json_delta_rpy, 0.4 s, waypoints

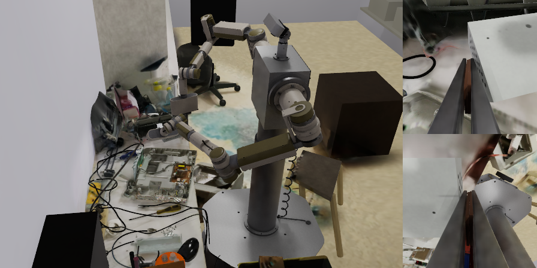R 387 -296 81, -3 13 -99, -91 -40 -2, 0. L 532 -213 73, 15 -74 -66, -98 -20 -1, 0. Camera 502 1559 1296, -9 -82 -56, -99 11 0

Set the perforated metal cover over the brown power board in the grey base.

{"right": {"position": {"x": 4.3, "y": 55.3, "z": 18.3}, "rotation": {"roll": 0.3, "pitch": -0.6, "yaw": 12.6}}, "left": {"position": {"x": -14.4, "y": 79.2, "z": 17.5}, "rotation": {"roll": 3.8, "pitch": 0.7, "yaw": 0.9}}}
